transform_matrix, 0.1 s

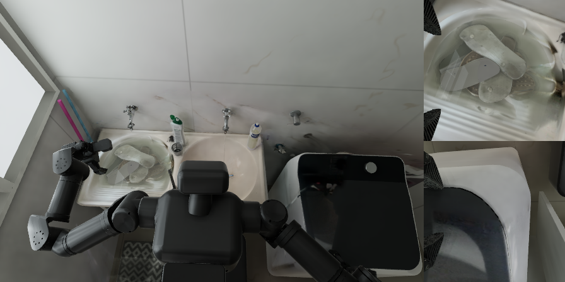R -60 -617 5, 45 -6 -89, 89 0 45, 60. L 325 502 203, 25 -13 -96, -92 -33 -20, 95. Camera -196 -38 1363, 49 1 -87, 4 -100 1
right matrix: 0.026 0.891 0.454 -0.060 0.998 -0.001 -0.056 -0.617 -0.049 0.455 -0.889 0.005; gripper: 0.060
left matrix: 0.287 -0.923 0.255 0.325 -0.936 -0.327 -0.131 0.502 0.205 -0.201 -0.958 0.203; gripper: 0.095

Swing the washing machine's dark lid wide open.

right matrix: 0.027 0.864 0.503 -0.040 0.999 -0.001 -0.052 -0.617 -0.045 0.503 -0.863 0.016; gripper: 0.056
left matrix: 0.287 -0.923 0.254 0.325 -0.936 -0.327 -0.132 0.502 0.205 -0.200 -0.958 0.203
